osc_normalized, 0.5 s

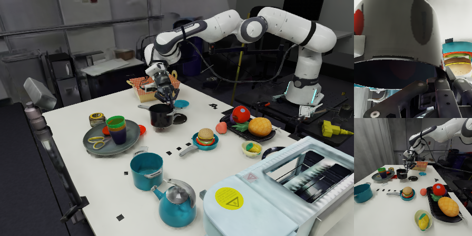R 674 -263 112, 18 78 -60, -98 21 -2, 5. Camera 1254 546 622, -52 -69 -50, -80 60 -1

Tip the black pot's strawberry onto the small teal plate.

[-0.295, -0.134, 0.136, -0.260, 0.180, -0.212, 1.00]
